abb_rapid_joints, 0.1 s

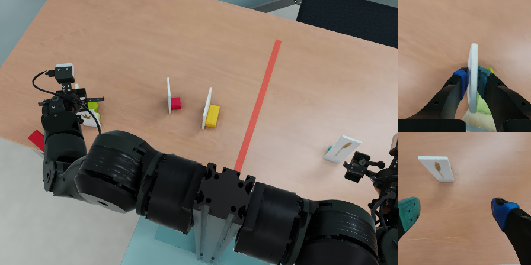R joints -24 36 25 119 43 -1 -61, 255 -292 221, 64 -2 -77, -3 -100 0, 74. L joints 0 -39 -20 48 -32 -14 26, 256 484 80, 57 31 -76, 44 -90 -4, 5. Camera -108 -5 970, 38 13 -92, 33 -95 0
T_ROB_R: MoveAbsJ [-24.2,35.7,25.3,119.1,43.1,-1.0,-61.3], vmax, fine, tool0;
T_ROB_R: g_MoveTo 73.8;
T_ROB_L: MoveAbsJ [0.1,-38.8,-20.3,47.9,-31.6,-13.9,25.9], vmax, fine, tool0;
T_ROB_L: g_MoveTo 4.6;

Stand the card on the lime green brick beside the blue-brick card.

T_ROB_R: g_MoveTo 74.3;
T_ROB_L: MoveAbsJ [-0.2,-39.1,-20.0,47.5,-31.4,-14.1,26.1], vmax, fine, tool0;
T_ROB_L: g_MoveTo 0.0;
